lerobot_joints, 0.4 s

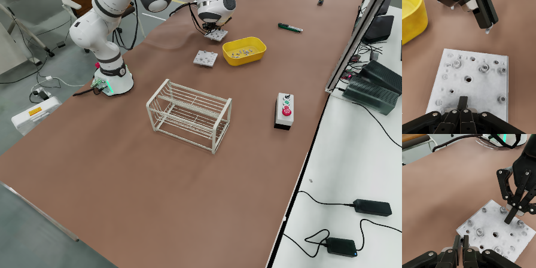R joints 5 45 54 -116 14 146 -100, 228 60 97, -52 44 -73, 67 74 -3, 8. L joints -51 6 -8 -153 -122 165 145, 241 174 50, 7 -53 -85, -99 -14 0, 0. Camera 861 -1133 869, -30 51 -81, 87 50 -1
{"right_j1.pos": 5.3, "right_j2.pos": 45.4, "right_j3.pos": 53.8, "right_j4.pos": -115.6, "right_j5.pos": 14.3, "right_j6.pos": 146.1, "right_j7.pos": -99.6, "right_grip.pos": 9, "left_j1.pos": -51.1, "left_j2.pos": 6.1, "left_j3.pos": -7.6, "left_j4.pos": -152.6, "left_j5.pos": -122.0, "left_j6.pos": 164.9, "left_j7.pos": 144.5, "left_grip.pos": 0}

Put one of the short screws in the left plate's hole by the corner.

{"right_j1.pos": 2.0, "right_j2.pos": 52.6, "right_j3.pos": 57.2, "right_j4.pos": -119.9, "right_j5.pos": 17.2, "right_j6.pos": 154.2, "right_j7.pos": -104.9, "right_grip.pos": 0, "left_j1.pos": -51.1, "left_j2.pos": 6.1, "left_j3.pos": -7.6, "left_j4.pos": -152.6, "left_j5.pos": -122.0, "left_j6.pos": 164.9, "left_j7.pos": 144.5, "left_grip.pos": 0}
